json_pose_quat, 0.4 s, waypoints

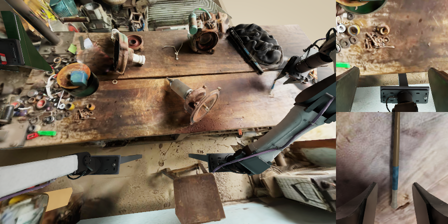R 414 -652 57, 30 -23 -93, -58 -82 2, 43. L 275 358 310, 50 0 -86, 0 -100 -1, 87. Camera 54 -10 548, 34 -2 -94, -2 -100 2
{"right": {"position": [0.414, -0.652, 0.057], "rotation": [0.068, 0.936, -0.295, 0.180], "gripper": 0.043}, "left": {"position": [0.275, 0.358, 0.310], "rotation": [0.003, -0.965, 0.003, -0.260], "gripper": 0.087}}

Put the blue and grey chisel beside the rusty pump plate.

{"right": {"position": [0.419, -0.661, 0.015], "rotation": [0.065, 0.936, -0.306, 0.164], "gripper": 0.042}}
